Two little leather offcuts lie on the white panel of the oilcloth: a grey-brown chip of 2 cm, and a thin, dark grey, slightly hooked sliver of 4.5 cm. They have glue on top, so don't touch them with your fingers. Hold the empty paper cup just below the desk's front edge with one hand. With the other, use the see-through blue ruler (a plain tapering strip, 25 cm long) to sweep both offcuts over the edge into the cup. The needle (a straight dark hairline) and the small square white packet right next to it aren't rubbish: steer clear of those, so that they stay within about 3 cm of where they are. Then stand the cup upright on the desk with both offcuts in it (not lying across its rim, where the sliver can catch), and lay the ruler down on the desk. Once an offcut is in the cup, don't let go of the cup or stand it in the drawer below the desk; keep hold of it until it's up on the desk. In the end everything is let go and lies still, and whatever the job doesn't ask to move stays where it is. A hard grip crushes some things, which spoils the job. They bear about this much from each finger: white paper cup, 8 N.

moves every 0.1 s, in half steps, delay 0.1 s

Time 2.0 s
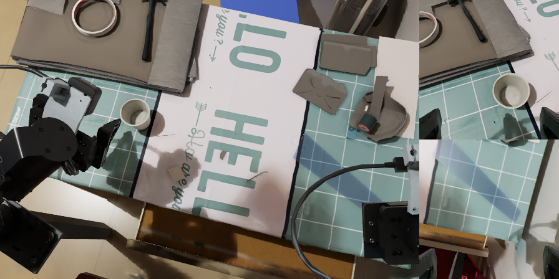C576 R565643259509596527599490506084 L457662301535565568587504451078

R494544518489470500495 L518526501524480479500
R493546520489466500500 L525526498527480476500
R492550523487466501500 L525538492526482479500
R492564527485460500500 L521532494522482480495
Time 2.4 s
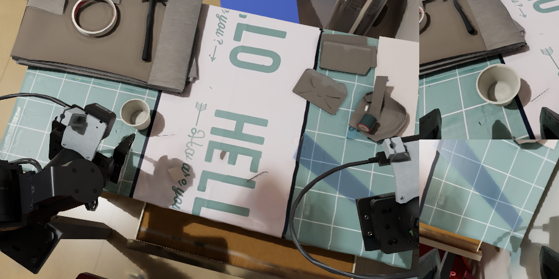C576 R565651262505597522597490521080 L461674296534558574588507453078

R490570532483454501500 L520514501522480474495
R488574539483448501495 L516492507517484473500
R487574542483446501495 L504486509513486479500
R488566544485446500495 L498482512510488483500
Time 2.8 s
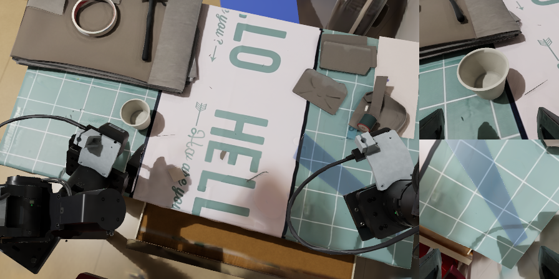C576 R565663266502599512592493539076 L464678295534552578590505457073

R490554539487450499495 L493488509507490491500
R491540532491458499495 L490494506507494497500
R492534523491464499495 L487498505506494500500
R494528518491470499500 L489498505504496500500
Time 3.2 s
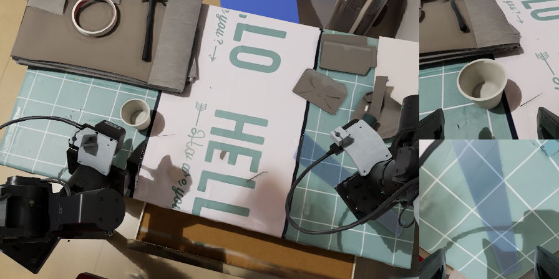C576 R564673272500600506581496558070 L464677296535548581592500460073

R493526516491472499500 L493498503
R494524511491476499500 L496498502
R494520507491480499500
R495514504491484499500
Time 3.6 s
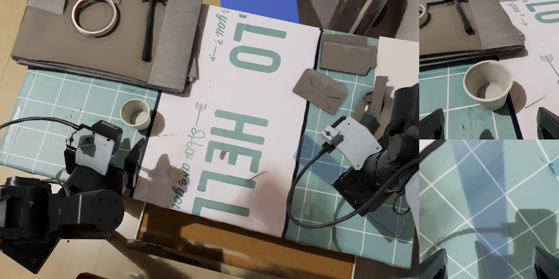C576 R564677275499600504574498568068 L463676296534546582592501462073

R494514502491486499500
R494516500491486499500
R495518498488486498500
R495516498491488499500
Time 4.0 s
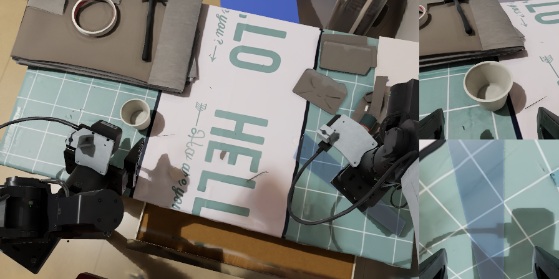C576 R564679277499600503571498571068 L463676296534546582592500462073

R496510495491490499500
R496504491493492499500
R497502493493494499500
R494502492493496499500
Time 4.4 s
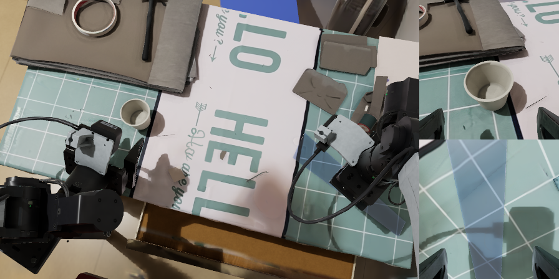C576 R564680277500600502568499573068 L463676296534546582592501462073

R494502492494496500500
R494504492494496500500
R496504491494498500500
R500502494
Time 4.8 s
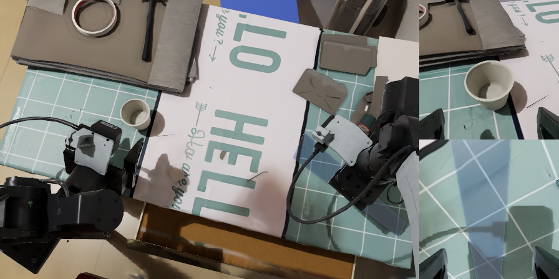C576 R564680277500600501567500574068 L463676296533546582592501462073

R500500496
hold
hold
hold
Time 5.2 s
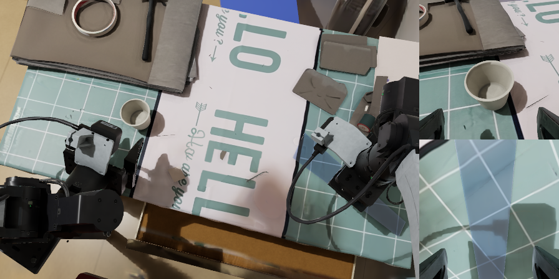C576 R563681276500600499567501574068 L463676296533546582592501462073

hold
R501514502 L503506507
R501528502 L506512515
R501548502 L515522526
R500564500 L523526534
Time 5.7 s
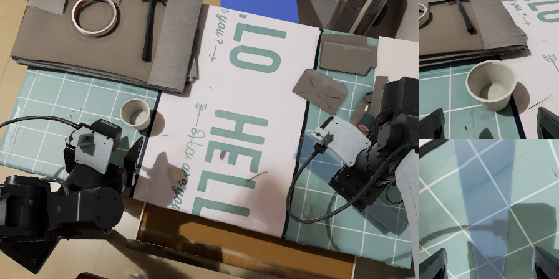C576 R563682277500600499567501574068 L463678298532547582593502462073

R500554500 L528516525500504496500
R500544504 L535506522501508491500
R500532506 L538502523502508488500
R501530502 L530508525501506491500
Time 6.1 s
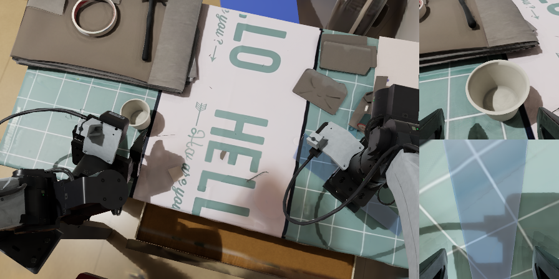C576 R563689277500600498567502574068 L464682302531548582593504463073

R499526498 L526504515501506491500
R499524498 L527498513501506491495
R499522498 L525498514501506493495
R498522496 L520502518502504495500
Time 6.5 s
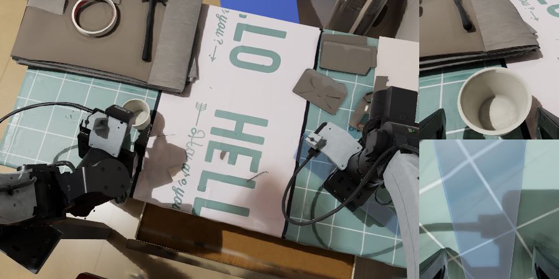C576 R564691277500600499567501574068 L466684305532548582593503462070

R498522494 L522502517502504495500
R498520494 L524500516501504493500
R498516494 L524498516501504493500
R498516494 L524494512501504493495
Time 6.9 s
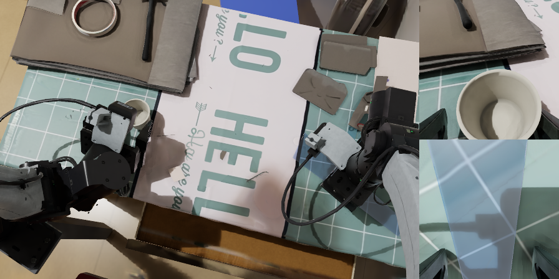C576 R564692277500600499567500574068 L466686307532548582592503462069

R498516494 L523492508501504493495
R498516494 L522490506501504493495
R497516493 L522490506501502493495
R498516490 L519492505501502493495
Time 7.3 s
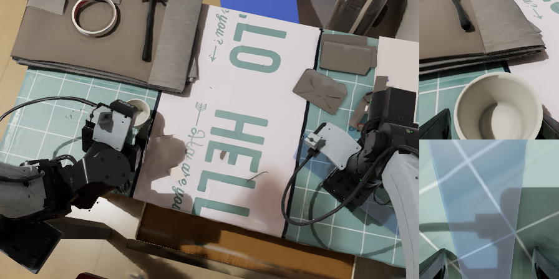C576 R564692277500600500567500574068 L466686308533548582592503461062

R499516492 L519492505501502493495
R496516491 L515494505500502496495
R496516491 L510496503500500496495
R499516492 L505496502501500497495
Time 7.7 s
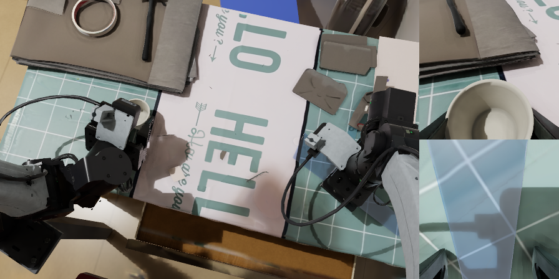C576 R564692277500600500567500574068 L468685308534547582592501461055

R499516492
R496516491
R496516491
R496516491
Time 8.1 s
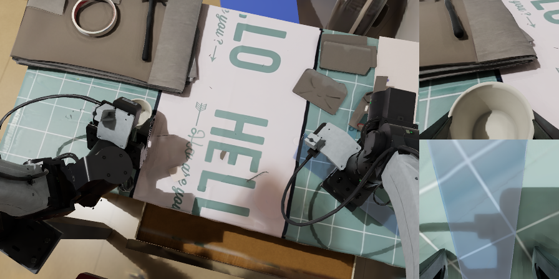C576 R564692277500600500567500574068 L469685308535546582592500461052

R498516490
R499516492
R496516491
R497514493
R497516493
R497516493
R498516490
R498516490
R499514492
R497514493
R496516491
R497516493
R497516493
R498516490496500502463
R499516492496500502463
R497516493496500502481
R497516493496500502490
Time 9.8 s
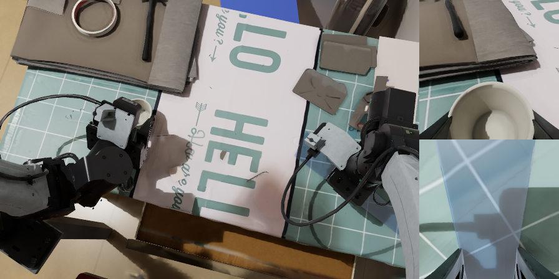C576 R564692277501600500567500574042 L469685308535546582592500461052

R497514493496500502490
R498514490496500502490
R498514490
R496514491
R498514490
R498514490
R496514491
R498514490
R498514490
R496514491
R496514491
R498514490
R498514490
R498514490
R498514490
R498504490 L498494501
R496492491 L500486500
R495466493 L500468496
R494438496499502503490 L504450494
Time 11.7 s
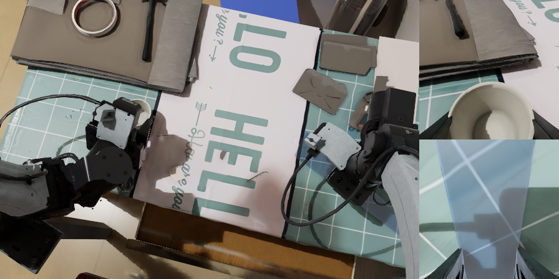C576 R564692277501600500567500574042 L468684308534547582592501461052

R478418509503510507490 L512450478499500498500
R462402529509516511490 L522460459498502501500
R462412529511516511490 L515482463
R448422536512520514490 L513492458
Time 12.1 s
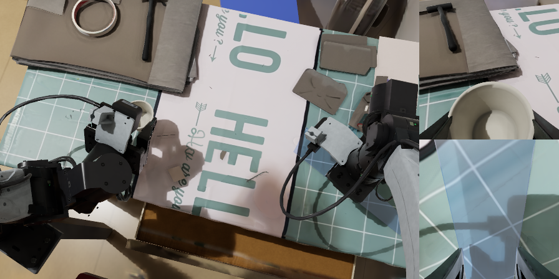C576 R561686279499600499569502573042 L472677304538546580590500457052

R438430538514526518490 L514494451498496501500
R433430547517528519490 L524490443
R426436556517528519490 L523492441501496497500
R422444558517528519490 L518494445501492497500
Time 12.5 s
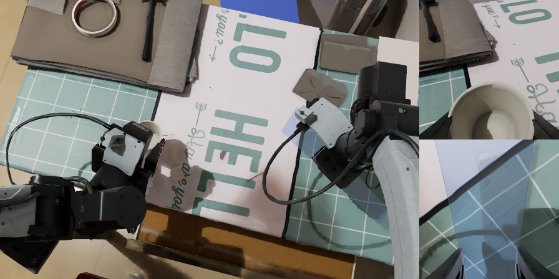C576 R553680285494600505575502566042 L476677294540547578589501454052

R421452560515528520490 L518494445501492497500
R439464542509524518490 L510492466501490497500
R441468546511524515490 L509492464503492497500
R439468551512524514490 L509492459503492497500
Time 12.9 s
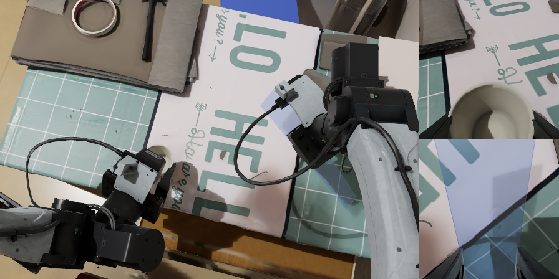C576 R542677292488599511581503559042 L480677285541548578588501453052

R427464564515524515490 L519492447503496497500
R438464554514518514490 L514490460503494497500
R438466555515520515490 L511490463503494497500
R439468557517522515490 L509490459504494498500
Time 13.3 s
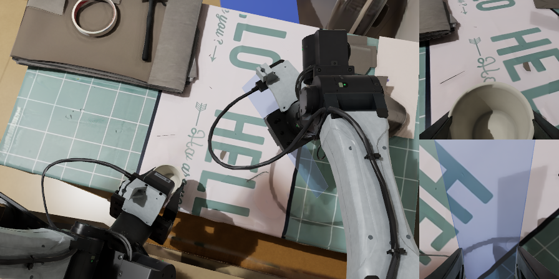C576 R533676299486598514585505552042 L484678276542548577588500452052

R432470571519524516490 L517490447
R440470559518520512490 L514488460
R436472561519520514490 L511490463504496500500
R438474564521524515490 L511492459
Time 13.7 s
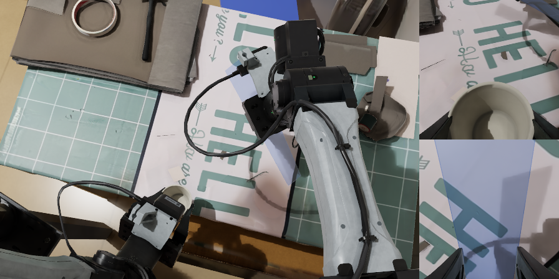C576 R524677305484597519589506545042 L488678267543548576587499451052

R434476572523526514490 L518492449504498500500
R441478567523524514490 L532502446504500500500
R450474562522522512490 L539510452506500500500
R471468551519518509490 L533512469507500501500
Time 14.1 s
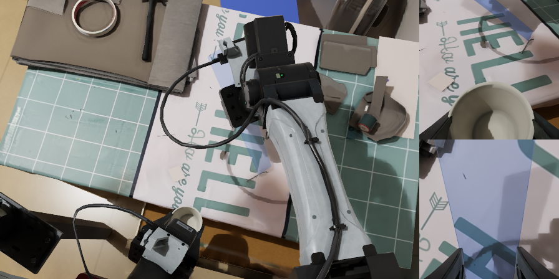C576 R514680311481595525592508538042 L493679258544549575587499450052

R486462545518514508490 L540518475507502501500
R495460536517510504490 L548524480506502500500
R499460529514506503490 L553524481506502498500
R500460526514504503490 L560530478506504498500
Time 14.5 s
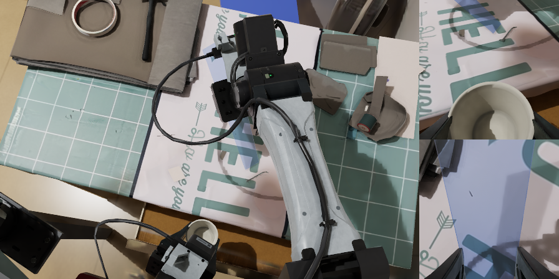C576 R512681314481594528594509533042 L500685253545548575586500449052

R500460526514504503490 L566530475504506498500
R500462526514504503490 L564526476504506498500
R498464522512504502490 L567528479504504498500
R501470517509502501490 L572530481504504498500
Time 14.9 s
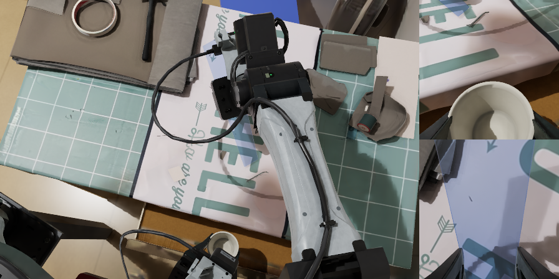C576 R512679316480593531594509533042 L509691248547548574584500446052

R502478510507502501490 L563524485
R501490502 L565520489
R501494497 L571516488
R502496495 L557508492
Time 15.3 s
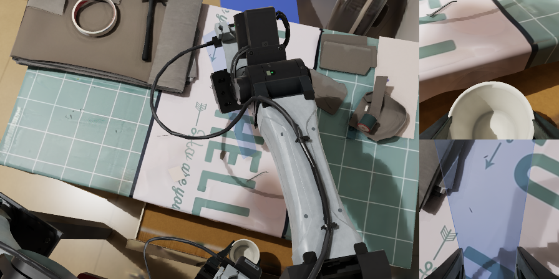C576 R511677318480592534594508532042 L521697244549547573583499445052

R502496495 L552508496
R503492497 L545506499506502504500
R502488499 L550508497504502505500
R500488500 L542508502505500507500
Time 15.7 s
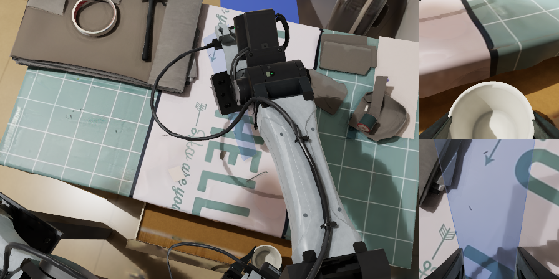C576 R511678317480592533594509532042 L529698242550547573583497444052

R500488500 L536506505504500505500
R500494500 L528506506505500507500
L521508504505500507500
L519508505503500507500
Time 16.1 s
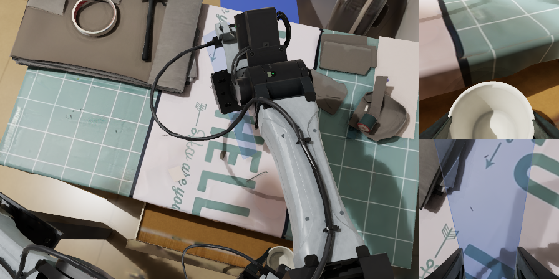C576 R511676317480592535594508532042 L535699242551546573583497444052

R499504498 L515506509503498507500
R499504498 L512506514502498506500
L511506515502498506500
L506506515502500506500
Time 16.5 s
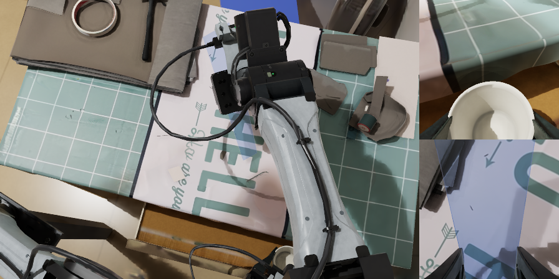C576 R511676317480592534594508532042 L537699242550546573583498444052

L506504510
L505504507
L502504506
L502504506
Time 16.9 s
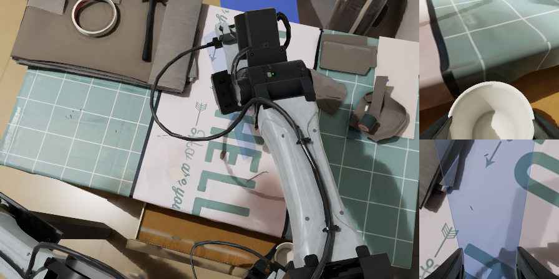C576 R511676317480592534594508532042 L538699244550546574583500444052

L500506506
L500506506
L500506504
L501506502
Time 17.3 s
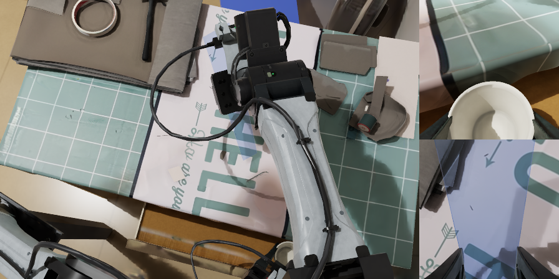C576 R511676317480592534594508532042 L538699244550546574583500444052

L500504500
hold
hold
hold
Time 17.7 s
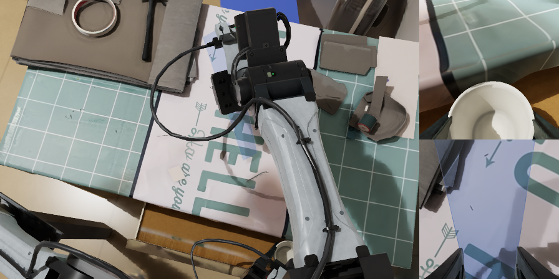C576 R511676317480592534594508532042 L538700244549546574583501444052

hold
hold
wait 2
R502508499
R501514497 L501498502
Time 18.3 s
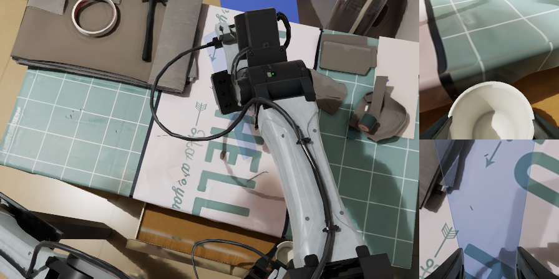C576 R511676317480592534594508532042 L538700244550546573583500444052

R505524491502500499490 L502496506
R507526486 L504496509500498500500
R514518481508500499490 L504494509
R516516476507500497490 L505494507
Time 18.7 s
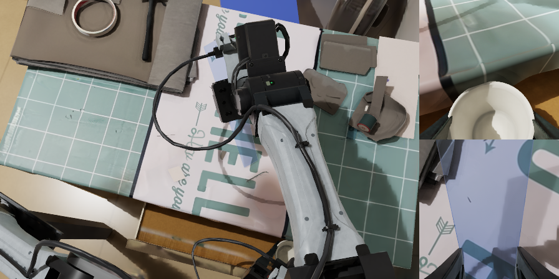C576 R512680314480592534594509532042 L538700245549547574583501444052

R522516469 L503494507
R526514470 L503496507
R530512468 L503496507
R530508468 L503496507
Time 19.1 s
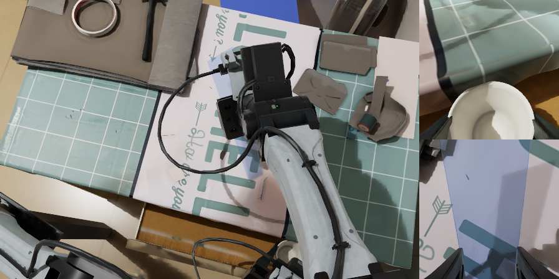C576 R514682308480592535595508532042 L539700245549547573583501444052

R529506466 L503494507
R527504465506498498490 L502496506
R527502465506498498490 L502496506
R525500466506498498490 L502496506
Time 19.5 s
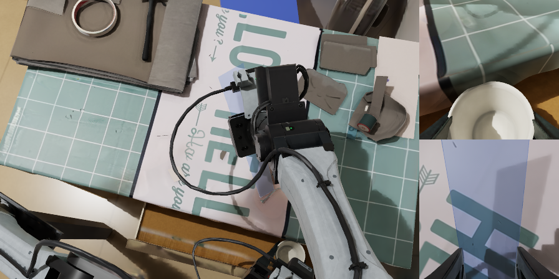C576 R519684301482592535595507531042 L539700245549547573583501444052

R526500468506498498490 L502496506
R526500468 L502496506
R525500466 L502496506
R525502466 L502496506
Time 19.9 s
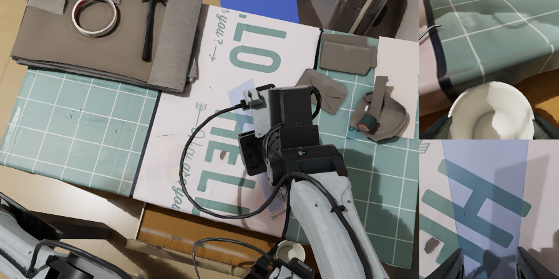C576 R523684294482591536595506530042 L539700245549547573583501444052

R524502464 L502496504
R523502462 L502496504
R523502462504496500490 L500496504
R521502461505496502490 L500496504
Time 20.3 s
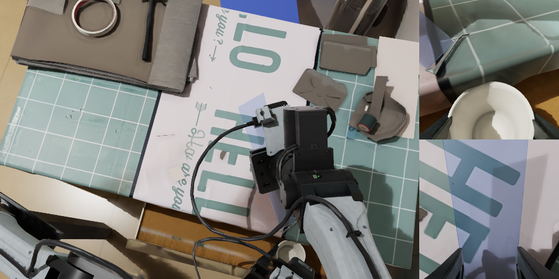C576 R528684287484591537595505530042 L539700245549547573583501444052

R519502462505496502490 L500496504
R517502463503494503490 L500496504
R516498465503494503490 L500496504
R516496465502494504490 L500496504
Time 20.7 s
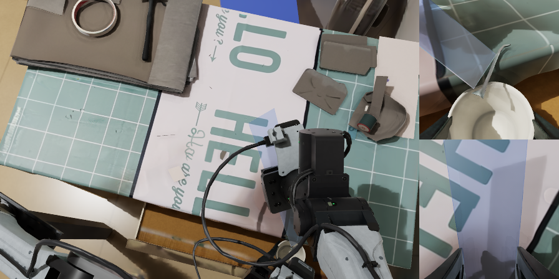C576 R532684280484591539596504529042 L539700245549547573583501444052

R509476479503498503490 L500496504
R500458496504502505490 L500496504
R489448526507516506490 L497496497
R484448550507528508490 L495496489
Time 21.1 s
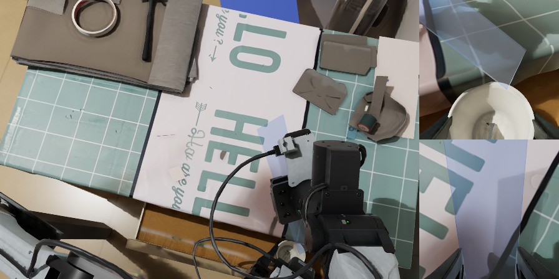C576 R535681277485590542596503528042 L539700245549547573583501444052

R479456576507538508490 L482496488
R477468585507540506490 L471498486
R483492574502538506490 L462498485
R486512571500538504490 L444498490
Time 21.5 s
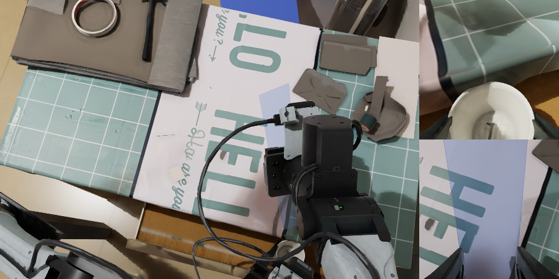C576 R531670288488585551599505514042 L538700245549547573583500445052

R486516577499536503490 L437492493
R483512591503536501490 L433488495
R489510567503528501490 L456484488502502495500
R491516562500528500490 L458484487501502493500
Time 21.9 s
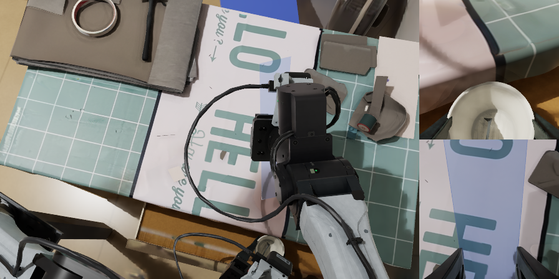C576 R528670301495584555600507499042 L529701248547548574584503445052

R491522567500530500490 L452486487501502493500
R484522589504532498490 L436486492500502496500
R487526559499524498490 L453486487500504494500
R489532557499528498490 L453486487499504492500
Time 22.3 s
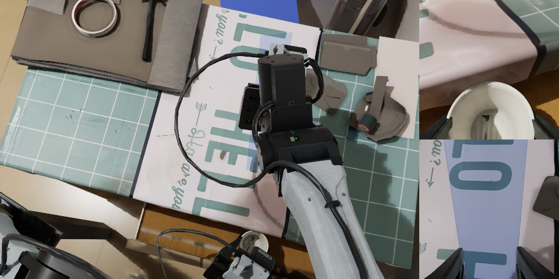C576 R526670312501581558599508487042 L521701250546548575584504446052

R491534562501532497490 L447488487499504492500
R488536572503534497490 L440490490500504496500
R490540554500528496490 L440490490500504494500
R496540532497524497490 L443490489500504494500
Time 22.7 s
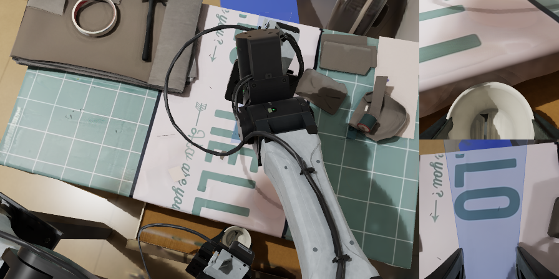C576 R523671323508579561596510475042 L513701252546547575584503446052

R503536523496520495490 L447490487500504494500
R505532517497516497490 L457490485500506494500
R502532510496512495490 L465490484498506494500
R502532504494508496490 L469490482498506494500
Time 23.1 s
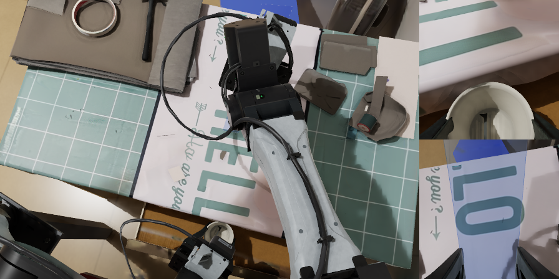C576 R523672327513578561594510467042 L506701254546547576585503447052

R499530503494506496490 L475492482498506494500
R499530503496504495490 L475494482498506496500
R499530503496502495490 L476494484498506496500
R499532503496502495490 L476494484498506496500
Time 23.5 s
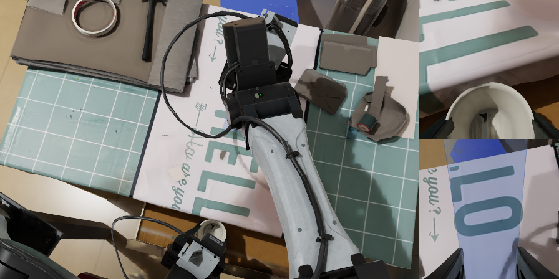C576 R523672327514579560593510466042 L503700255546547575585502447051

R499528503 L481494484499506498500
R499516503 L486494486501506497500
L488494486501506497500
R502492504 L488494486
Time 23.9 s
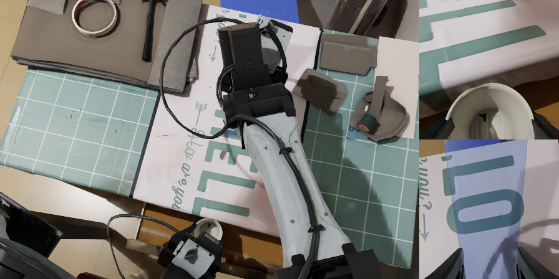C576 R523677327516580558593507465042 L502700255547547575585500447051

R501492502 L488494486
L488494486
L488494486
L492496486
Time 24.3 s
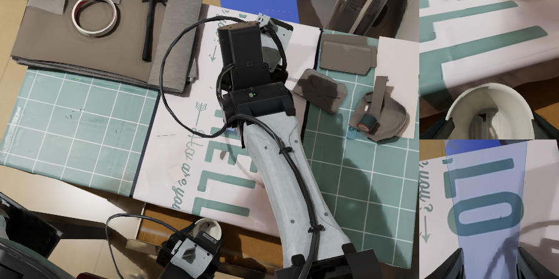C576 R523677327516579559593507465042 L501700256547546575585500447051

L495496489
L498498490
L499500492
L500502496
